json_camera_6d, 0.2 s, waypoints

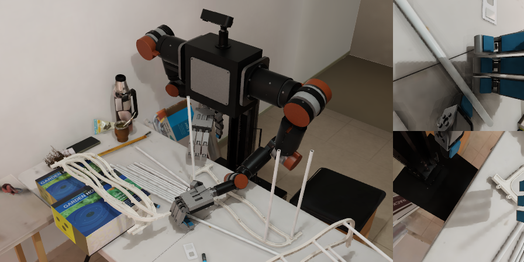R 72 55 2192, 9 67 73, 71 -56 43, 142, tips -102 -34 149, -165 -202 126, -134 -218 125, -105 -236 124. L -46 378 1867, 3 85 53, -57 45 -69, 12, tips -98 73 131, -85 93 120, -60 109 118, -33 120 109. Camera 1380, 0 -83 -56
{"right": {"position": [0.072, 0.055, 2.192], "rotation": [-0.703, -0.477, 0.528, 0.705, -0.564, 0.430], "gripper": 0.142, "thumb": [-0.102, -0.034, 0.149], "index": [-0.165, -0.202, 0.126], "middle": [-0.134, -0.218, 0.125], "ring": [-0.105, -0.236, 0.124]}, "left": {"position": [-0.046, 0.378, 1.867], "rotation": [0.822, 0.280, -0.496, -0.569, 0.445, -0.692], "gripper": 0.012, "thumb": [-0.098, 0.073, 0.131], "index": [-0.085, 0.093, 0.120], "middle": [-0.060, 0.109, 0.118], "ring": [-0.033, 0.120, 0.109]}}

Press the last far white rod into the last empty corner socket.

{"right": {"position": [0.072, 0.055, 2.192], "rotation": [-0.698, -0.481, 0.530, 0.710, -0.559, 0.427], "gripper": 0.142, "thumb": [-0.101, -0.035, 0.149], "index": [-0.167, -0.204, 0.124], "middle": [-0.134, -0.218, 0.125], "ring": [-0.105, -0.236, 0.123]}, "left": {"position": [-0.045, 0.379, 1.867], "rotation": [0.822, 0.278, -0.497, -0.568, 0.447, -0.691], "gripper": 0.000, "thumb": [-0.098, 0.074, 0.130], "index": [-0.084, 0.090, 0.117], "middle": [-0.049, 0.089, 0.093], "ring": [-0.025, 0.103, 0.083]}}
